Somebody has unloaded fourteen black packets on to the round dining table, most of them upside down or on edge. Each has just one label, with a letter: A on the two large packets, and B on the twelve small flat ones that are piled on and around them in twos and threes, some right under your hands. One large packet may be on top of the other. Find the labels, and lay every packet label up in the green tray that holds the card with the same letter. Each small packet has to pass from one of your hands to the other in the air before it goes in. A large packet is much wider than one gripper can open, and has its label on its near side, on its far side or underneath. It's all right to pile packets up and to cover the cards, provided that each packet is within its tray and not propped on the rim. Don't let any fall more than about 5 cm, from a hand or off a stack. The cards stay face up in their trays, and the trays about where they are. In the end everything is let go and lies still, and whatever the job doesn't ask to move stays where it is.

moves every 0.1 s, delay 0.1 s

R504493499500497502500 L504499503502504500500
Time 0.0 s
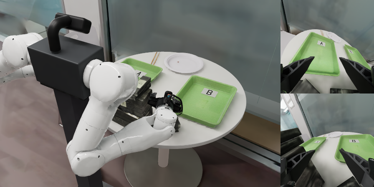C537 R526687497509522597597522486072e450675398 L458685556564550558577460451072e339651494

R508487498500494504500 L509499506504507501500
R521469495500488507500 L516493510508514502500
R529456493500482511500 L524487509511522502500
R535449494493483503500 L526478508512525503500
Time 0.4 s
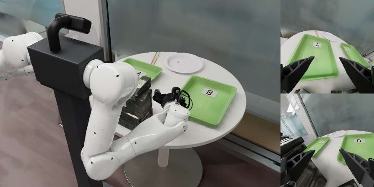C537 R530678496492522597595533500072e466678396 L464683557573547551568465435072e340649498

R533452495486486497500e609481479 L527473504512525504500
R521464499486491493500e582473478 L528463502513526503500
R512482501487496491500 L527459500513526503500
R505491504488497491500 L526455497513525503500
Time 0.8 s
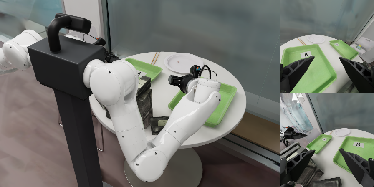C537 R541662494478539589595530510072e503672389 L475671557586544527538481409072e345645509

R504491505489498489500 L526454495513525504500
R505497507485499487500 L526454491513525505500
R507497511482498484500e556418482 L525454491513525505500
R514499521489495485495 L523457487513525506500
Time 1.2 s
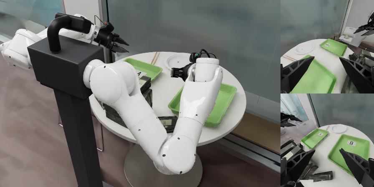C537 R545658497485558580599515507072e523650379 L486653553588547502502500400072e356640523

R522501529496493487495 L521460485513524507500
R520504521500495494495e523458511 L519463481512525508500
R512502512502497498500e512471505 L517467479512525510500
R507504504 L515472477512524511500
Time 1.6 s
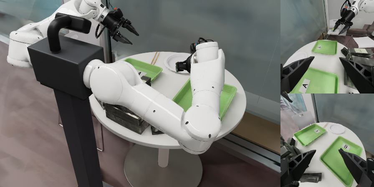C537 R551657507488563576599501515067e537629381 L493638544578558479464515408072e373628535

R503503501 L514477474512524511500
L511486471510524512500
L510492469510524512500e542454502
L508501469509524512500e539458498
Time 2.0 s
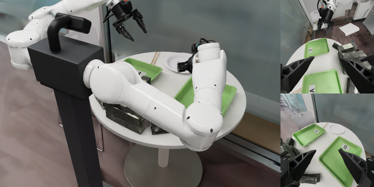C537 R552657508488563576599500515066e538626381 L498630532557574464430520431072e391611540

L505508470508524512500
L503514469507524512500
Re501493499 L503517468507524512500
Re501492499 L501522469507525511500
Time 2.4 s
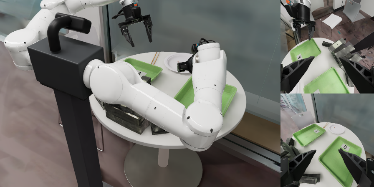C537 R552658508488563576599501515066e538626381 L500634518529585456408512463072e408597537

L500527472507526510500
L499530477508526508495
L499532480509526506495
L499532482509527503491
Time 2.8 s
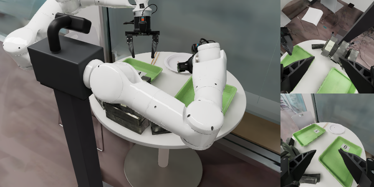C537 R552658508488563576599501515066e538624381 L501644506501591459400503503070e423584528

L499531484509527501494e525491479
L499523489510523498491e515485482
L498516494511520497494
L498508498508513497491
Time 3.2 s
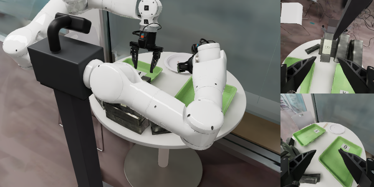C537 R552658507488563576599501515066e538624381 L501655500490596474408501539059e431579521

L498504497505508497494e499483489
L499501500503503498500e499485491
L498500502
hold
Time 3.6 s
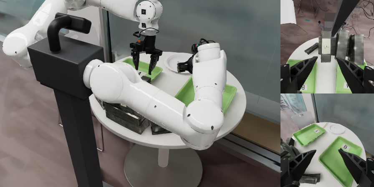C537 R552658507488563576599501515066e538624381 L501656499491598482412501548053e431575518

hold
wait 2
R499498499 L500512497500501500500
R498496499500499499500 L500523494
R496494498 L497530493499502501500
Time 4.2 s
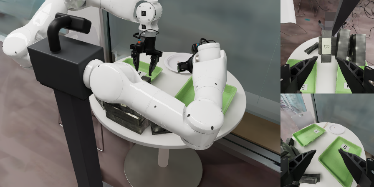C537 R552657507488563577599500515066e538624381 L501659499492598482412501548053e432575518

R494493496500498498500 L497529493e508504496
R493491496501498498500 L497521495e507499494
R492491496501498498500 L497513498
R492493496501498498500 L499506500501500500473
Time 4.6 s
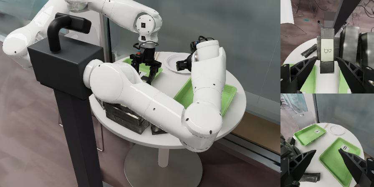C537 R550654506488563577598498517066e537626380 L500669496491598481413501550053e434577517

R493494496501498498500 L499503500501500501473
R493496496501498498500e497500495 L500501500500500501485
R493497496501498498500e497499494 L500501500500500500485
R492498496501498498500 L500494500500500500485e499493495
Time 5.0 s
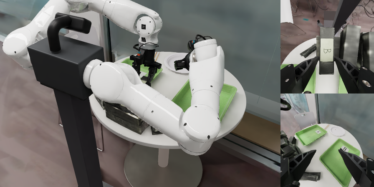C537 R548652505488562577598495520066e536628379 L500670496490598482413500549042e435577516

R492499496501498498500 L499487500e498489493
R492500496501498498500 L501478501
R493501496501498498500 L501473502
R493502496501498498500 L507478504500497498490
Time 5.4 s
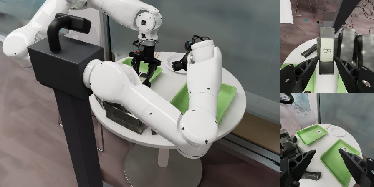C537 R545651503488561578597491522066e534629377 L499665496489598482413500549042e434574514

R493503496501498497500 L512487508501493497490
R492505496501498497500e495500494 L523498517502485496490e505499494
R492506496501497498500e495499493 L532504525503478494490e509503494
R492507496 L535508531504475494490
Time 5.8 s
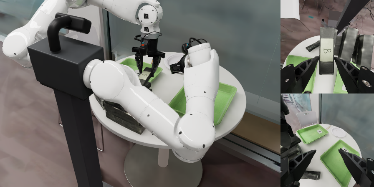C537 R543653502488560579596487524066e532631375 L506661501497598483406503535042e435572513

R493508496501498498500 L537509530504474494490
R493509496501498497500 L538509529503474493490
R492511495501498498500 L538509530503474493490
R492511496 L533508528503476494490
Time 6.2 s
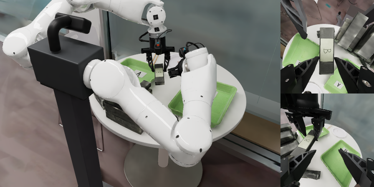C537 R541656500488560579595484527066e529632372 L521664513512599490401511498042e440577512

R493511496500498499500 L530507523503479495490
R495508498 L521504516502486496490e508518502
R496506498 L513503510501492497490e504515504
R497503499 L507501502499497498490
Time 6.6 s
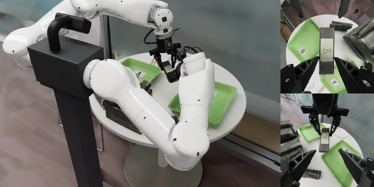C537 R539659499487559580594483528066e527634371 L531667522519598499405518474042e444583511

R498502499 L503499500
R499501500 L502499499
R499501500 L502499499
L501499499
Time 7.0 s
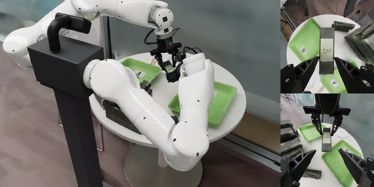C537 R539659499487559580594483528066e527634371 L532667523520598499406519472042e444585512

R499501500
R499501500
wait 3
R498507509
R497514518
R495519522
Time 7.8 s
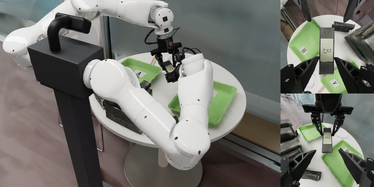C537 R538661501487559580594482528066e529633372 L532667522521598498406519472042e444585512

R496519522
R497514515500500500492
R500510509500500500492
R501505505500500500463
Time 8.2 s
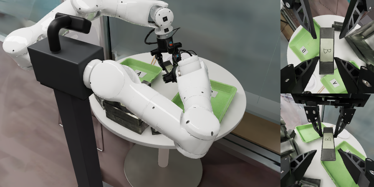C537 R536667509487559580594482529061e535627377 L532667522521598498406519472042e444585512

R501502501499500500467 Le499505504
R501500500500501500481 Le499506504
R500500500500500500485
R500500500500500500485 L500500500500499500521
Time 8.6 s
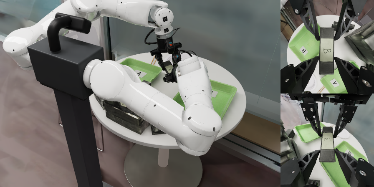C537 R537668510487559580594482529041e536626378 L532667522520598498406519472042e444586513

R500500500500500501485 L500500500500499500521
L500500500500500500516
L500499500
L498494500
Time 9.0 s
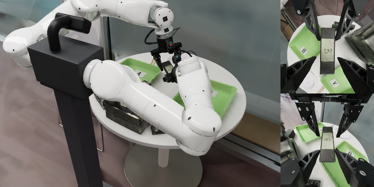C537 R536668510487559580594482529041e536626378 L532667522521598498406519472061e444586513

L497488500
R507505504499503500490 L495479500500501500500
R513511508499506501490 L492473499500502501500e491490504
R527524515498513503490 L482478495501509502500e484486507
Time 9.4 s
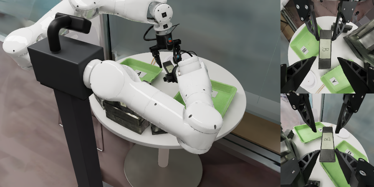C537 R538669511489559580595483526041e538622381 L530661522520598498406519472061e441583514

R539534520497518505490 L474486489502515502500
R546542520495521504490 L463495485503521504500
R549547520494522504490 L458498482503525505500
R545547522495521505490 L456500481503527505500
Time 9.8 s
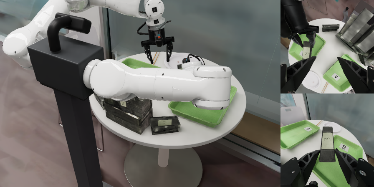C537 R554681520506561579600490500041e546602399 L519656518515599497401515496061e433576517

R547543525496521505490 L456500481503527505500
R546541526496521505490 L456501482504526505500
R547540526496521505490 L456501482504526505500
R542536523497519504490 L460500483503524505505
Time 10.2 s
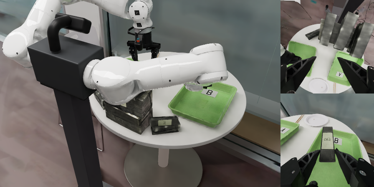C537 R573699530525567570595497469041e548602424 L501656511506600498407507535061e423569519

R538532521498517503490 L465500485502521504505
R526522514499512502490e491511537 L476500490502514503500
R517514509499507501490e491503529 L485500494501509502500
R510507502498503500490 L493499497501504501500
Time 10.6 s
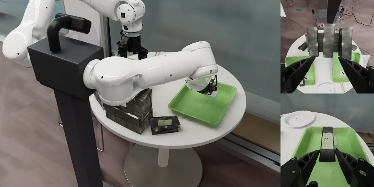C537 R585710538535570563587501450041e546609440 L488657506501600499418501558065e416566520

R505502499 L498499500
R500502498
R499502499
R499502499
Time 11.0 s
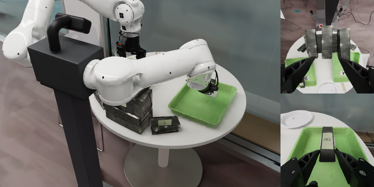C537 R587710539537570561586500448041e545609444 L487657506500600500419500559066e415566520

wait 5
R498513497 L500511500
R497526494 L500523500
R496532492 L497531500499501500500
R497530494e490508523 L497531500
R499520497e488502525 L497523500
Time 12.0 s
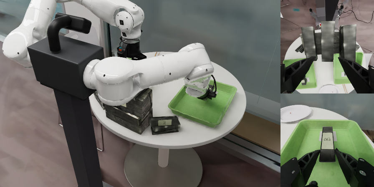C537 R586720537536570561585501448041e544613447 L488665506502600500420501560066e417568521

R503512497 L498515499
R505504499500500499514 L499507499500500501460
R502502499500499499513 L498504500500500501460
R501501499500500500509 L499502500500500500473
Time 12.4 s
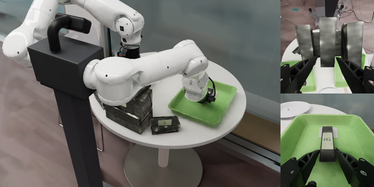C537 R586725536536570561586501448047e540614454 L488670506501600500420501560047e419570522

Re496497508 L499502501500500500485
R498492497502501503500e499488502 L499495500500500500485
R497482494503501506500 L498489500499499501485
R492465487506505514500 L499479501
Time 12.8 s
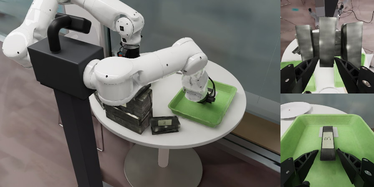C537 R585723535534571562585504448052e540611453 L487669506500600500420500560042e418570522

R486451482508507520500 L502472501
R483441480510508524500 L505477504499499495490
R480441479511508525500 L506486508497499492490
R478442478511509525500 L508496516492497487490
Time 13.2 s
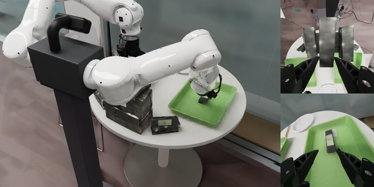C537 R579704527520572567575533442052e546597434 L488660507504600498419504559042e413568522

R476444478511509526500 L512502521489496481490
R474446478512509526507e497504424 L511505526488494479490
R473449478512509525507e493522421 L511506526487494479490e456535525
R467453479512508526507 L512506527486494478490e458540522
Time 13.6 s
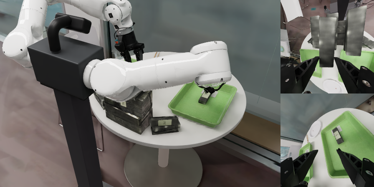C537 R570682517504566575549565441056e546593406 L494660517531594485422534552042e399575530

R464455481512508526500 L513506525486495478490
R459461485513507525506 L513504525486495478490
R459465480513507525500e480457483 L513504528486494478490
R453477486514502524500 L513505529487494478490
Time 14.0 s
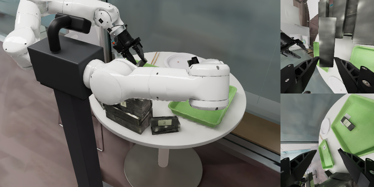C537 R554665511490550586517586452064e541596387 L500661527561574472435567537042e385590537

R448486496514498521500 L513505528487494478490
R446494512515491516500 L513505529486494478490
R446499525517484511500 L513504530486494478490
R461502529515484507500 L512505531487493478490
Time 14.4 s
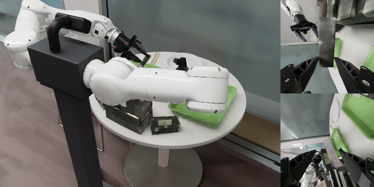C537 R532660512470526592497596472065e539601385 L506662538583544466460590517042e380605539

R475502527512487504500 L512505531487493478490e509544500
R480501530511486502500 L512506526488495481490e514541499
R478501533510484502500 L511505525489495483490
R486500526508489502500 L508502518493496488490
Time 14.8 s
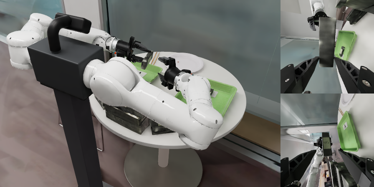C537 R517662523447510584498599487065e540634390 L511663549594510468489599498042e383620539

R493501517504493501500 L504503512496497493490
R498500507501497501500 L502499505498499496490
R500499503
hold
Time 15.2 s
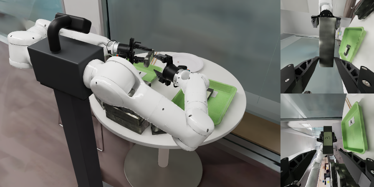C537 R514662529439505579498600493065e538647400 L513664553596500471498600493042e387626539

hold
hold
hold
hold
hold
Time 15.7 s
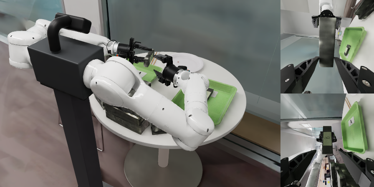C537 R514662529439505579498600492065e538647400 L513664553596500471498600493042e387626539

hold
R494500509
R487501519
R482501523
R483501522
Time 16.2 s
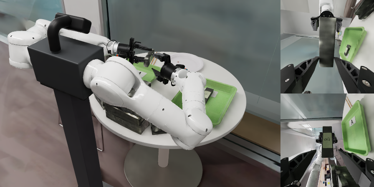C537 R511662534440505580497600492065e538649403 L513664553596500471498600493042e387626539

R487501516501500500492
R491501510500500500492
R496501504500500500464
R498500502500499500467
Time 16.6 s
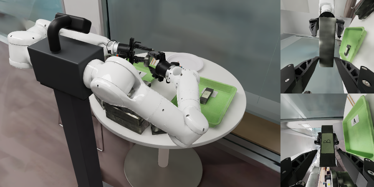C537 R507663540440504580497600492052e536653408 L513664553596500471498600493042e387626539

R499501501500499500481e504494501
R499500501500500500485e505493501
R498500500500500500486 L500501499500500500521
R499500500500500500486 L500500499500500500521
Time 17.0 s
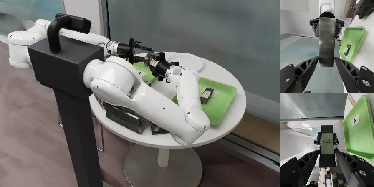C537 R506663540440504580497600493041e537651409 L513664554596499471498600493043e387626539

L499500500500500500516
hold
L493500503
L488500505
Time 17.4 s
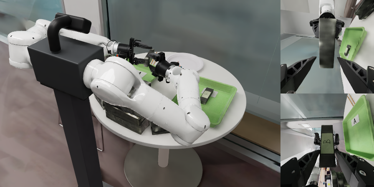C537 R506663540440504580497600492041e537651409 L512664553596499471498600493061e387626539

R505503500499500497490 L479500506500500501500
R510507501497500493490 L474500506500501502500
R523517503494501485490e509487504 L474499499504501508500
R533525505492502480490 L477498490507502514500
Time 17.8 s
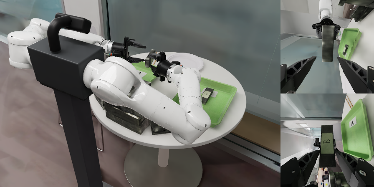C537 R509665540440511579505599489041e538650410 L504664556595503470495600494061e380624538

R539528506491503477490 L481493480509504519500
R539528505490503477490 L482494476511505523500
R540527505490503477490 L483491473512505524500
R541527506490502476490 L483492474512505524500
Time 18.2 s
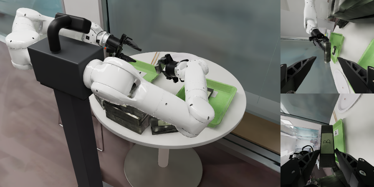C537 R524677542452540578536590476041e541645414 L496664549588536469465593508061e371611537

R540528506490502476490 L483492473512505524500
R539527506491502477490 L483492475513505524500
R538528505490502477490 L482493474512505524505
R539528505490502476490 L483493474512505524505
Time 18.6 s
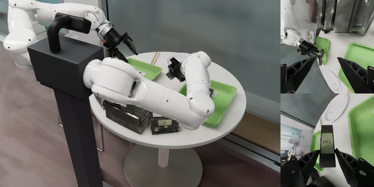C537 R541689545473565571564568463041e543643420 L488662539567570473435572526062e370597535

R539527506490502476490e501494520 L482494475512505524500
R539528505490503477490e500494521 L483493476512505524500
R540528505490503476490 L482494477513505525500
R539529504490502477490 L482494477513505524500
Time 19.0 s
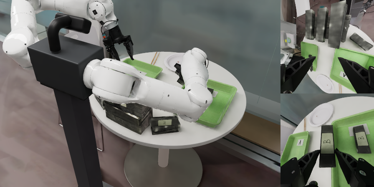C537 R558700547501579561581536453041e542642429 L480659529535592484417539540065e380584534

R535525504491502479490 L484495479511504522500e537476491
R532523503492502481490 L486495482510503520500e536479489
R522516503495502487490 L492495487507502512500
R514511501496501492490 L496496493504502507500
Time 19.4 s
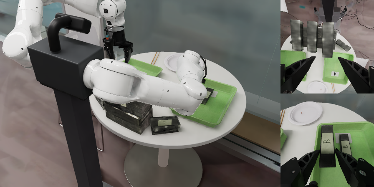C537 R571710549525582552586506449041e540643437 L474657521505600497412506548065e395573530

R508504500498501496490 L497499498501501504500
R503501499 Le504493495
Le501494496
hold
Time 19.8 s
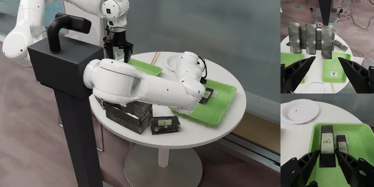C537 R574711549530581549585500448041e539643440 L473657519500600499413501549065e398571528

hold
hold
R502513503 L500512500
R504525506 L500523500
R504532505 L499530499
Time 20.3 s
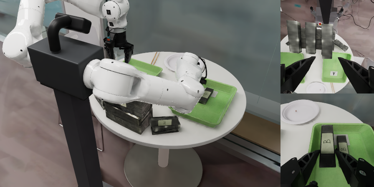C537 R574714550530581550585501448041e538644441 L473659520501600500413501549065e399571528

R505531503 L499529499
R504522500 L498522499
R502515498 L498514499
R502507499500500500514 L500507499500499500461
